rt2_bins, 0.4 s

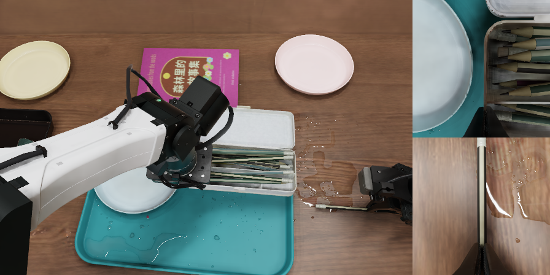R 277 -293 21, 4 49 -87, 100 -5 1, 5. L 312 61 91, 23 1 -97, -6 -100 -3, 2. Camera 1 -14 729, 52 5 -85, 4 -100 -4

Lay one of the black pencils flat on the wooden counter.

0 128 128 128 128 127 130 255 128 128 128 128 128 128 255
